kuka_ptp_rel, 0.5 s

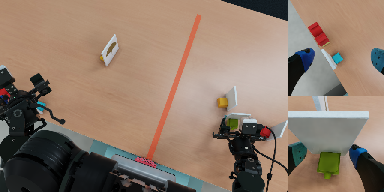R joints 1 29 -18 53 23 17 15, 313 -236 53, 84 24 -49, 27 -96 -1, 59. L joints 37 -18 -40 120 -29 34 53, 143 418 199, 37 61 -70, 82 -57 -6, 83. Camera 48 -2 915, 26 9 -96, 34 -94 0

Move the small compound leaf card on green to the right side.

R: PTP_REL {A1 4.14, A2 -2.01, A3 -1.81, A4 -9.21, A5 -2.27, A6 1.57, A7 5.17}
R: GRIP(18.8)
L: PTP_REL {A1 -7.55, A2 5.00, A3 -5.23, A4 -2.48, A5 7.25, A6 -1.81, A7 8.84}
L: GRIP(82.9)
